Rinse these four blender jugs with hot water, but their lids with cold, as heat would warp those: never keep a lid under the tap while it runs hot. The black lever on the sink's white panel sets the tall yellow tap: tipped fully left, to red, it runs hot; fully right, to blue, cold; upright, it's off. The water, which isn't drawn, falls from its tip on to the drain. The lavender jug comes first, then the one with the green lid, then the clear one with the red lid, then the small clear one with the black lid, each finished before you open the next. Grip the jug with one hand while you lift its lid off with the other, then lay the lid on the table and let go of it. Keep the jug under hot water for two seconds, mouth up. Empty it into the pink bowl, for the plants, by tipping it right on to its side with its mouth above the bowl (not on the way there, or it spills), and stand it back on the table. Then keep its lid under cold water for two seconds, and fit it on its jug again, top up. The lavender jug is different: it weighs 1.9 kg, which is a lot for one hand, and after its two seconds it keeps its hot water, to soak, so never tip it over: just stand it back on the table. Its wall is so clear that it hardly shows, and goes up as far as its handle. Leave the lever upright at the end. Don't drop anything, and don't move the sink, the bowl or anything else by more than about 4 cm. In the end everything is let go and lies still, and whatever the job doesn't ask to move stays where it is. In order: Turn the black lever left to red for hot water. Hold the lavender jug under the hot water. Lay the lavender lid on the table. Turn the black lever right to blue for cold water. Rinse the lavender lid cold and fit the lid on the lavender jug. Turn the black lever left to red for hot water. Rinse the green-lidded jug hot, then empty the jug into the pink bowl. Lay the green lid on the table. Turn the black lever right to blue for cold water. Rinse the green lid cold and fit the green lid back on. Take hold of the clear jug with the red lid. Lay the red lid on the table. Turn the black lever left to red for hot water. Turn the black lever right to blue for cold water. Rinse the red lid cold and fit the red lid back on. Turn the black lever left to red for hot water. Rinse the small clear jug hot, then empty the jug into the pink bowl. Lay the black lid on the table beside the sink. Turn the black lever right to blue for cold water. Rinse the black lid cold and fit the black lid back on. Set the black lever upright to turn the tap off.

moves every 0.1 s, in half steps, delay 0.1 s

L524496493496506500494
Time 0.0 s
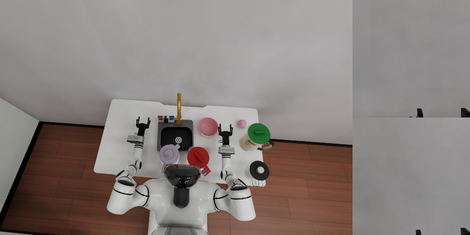C566 R582798373507492599599491493062e577758266 L440803389509504600600501491062e428756276

L549490485492514500494
L563486478490518501500
L565484476490518501500
L567482474488518501500
L564480472488518501500
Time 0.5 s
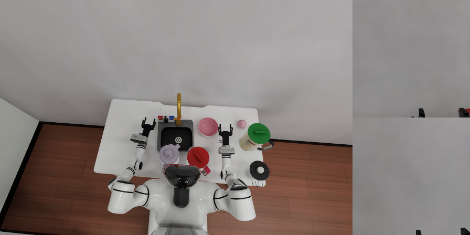C566 R582798373507492599599491493062e577758266 L455800384522512597597503477057e421755267

L563478474486518501500
L563478478486518503500
L565476486488516501500
L566478494488516501500
L557488515490512499500
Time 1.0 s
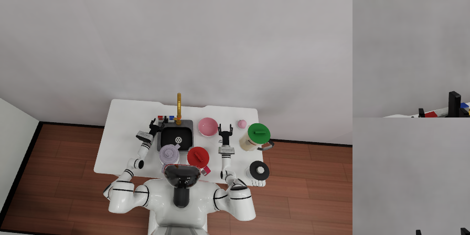C566 R582798373507492599599491493062e577758266 L472795380537524590592502462057e418755263

L544498534494506498500
L533508544
L525512547e512494561
L512506529e502494540
L505500510
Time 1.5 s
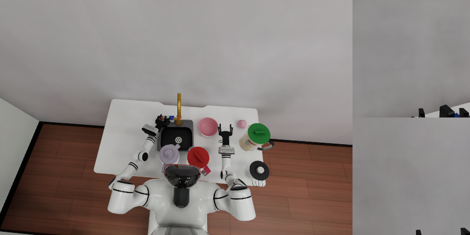C566 R582798373507492599599491493062e577758266 L479796388539526588591500459057e421754271

L482500501502500494500
L466498500501500488500
L450500503501502484500
L454500501501502478500
R478498501496490494500 L452506503505502480500
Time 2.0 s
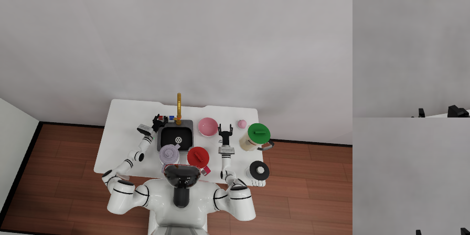C566 R582798373507492599599491493062e580757265 L472797388543521588590485460057e414749278

R456496503489478489500 L456512503503500478500
R444492499485472485500e584472467 L460518502503500484500
R440490495485470483500e583464477 L464520502503500488500
R433490492483468485500 L480514501
R437488492483470483500 L492506502
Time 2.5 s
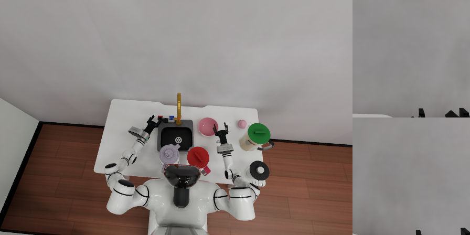C566 R569796373484505599596478517062e595751260 L464799388546511588586471458057e414747284

R439484488483470483500 L491496482
R439484484481470483500 L488486463
R441484481481470483500 L487478445498502502500
R441480481483470483500 L490476438498506502500
R443476479483472481500 L494482434500516508475
